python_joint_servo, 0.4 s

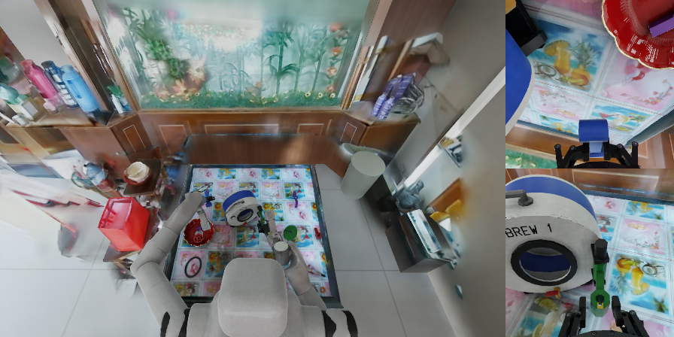R joints 3 9 -29 -113 23 49 -22, 481 -41 123, 82 28 -50, 31 -95 -1, 33. L joints -60 42 58 -74 60 -41 -54, 614 273 112, 52 -7 -85, -22 95 -21, 16. Camera -72 14 1237, 64 0 -77, 2 -100 1
right.servo_j([0.055, 0.155, -0.502, -1.979, 0.401, 0.861, -0.381])
right.gripper.move(0.033)
left.servo_j([-1.055, 0.736, 1.016, -1.283, 1.044, -0.709, -0.943])
left.gripper.move(0.016)

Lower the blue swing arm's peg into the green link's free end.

right.servo_j([-0.012, 0.212, -0.487, -2.087, 0.411, 0.874, -0.371])
left.servo_j([-0.997, 0.861, 0.868, -1.620, 0.776, -0.533, -1.039])
left.gripper.move(0.000)
